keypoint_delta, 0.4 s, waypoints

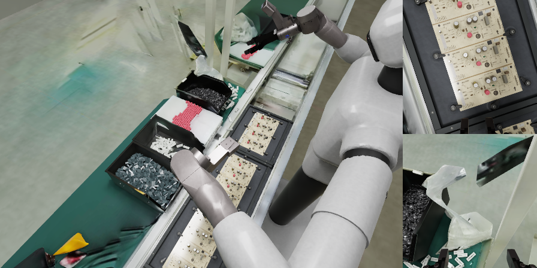R 214 592 924, -79 59 19, 25 3 97, 70. L 41 734 312, 28 94 19, 69 -6 -73, 20. Camera 829, 0 81 59, 100 0 0

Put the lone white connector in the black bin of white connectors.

R500500500499500496501500504 L474486483507490536511486528
